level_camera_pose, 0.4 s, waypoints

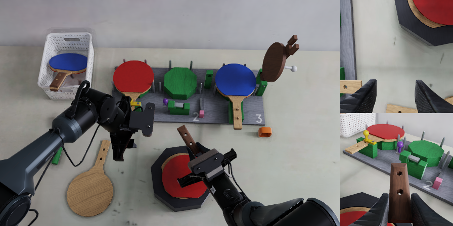R 67 839 325, -41 35 84, 88 -9 47, 23. L -98 811 353, 25 96 9, -8 12 -99, 45. Camera 946, 0 89 46, 100 0 0
R517710331459535584588491547023 L476703338525596509492512401045

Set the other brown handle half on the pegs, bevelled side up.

R540712349487537592599498514000 L473705354527595516529508405046
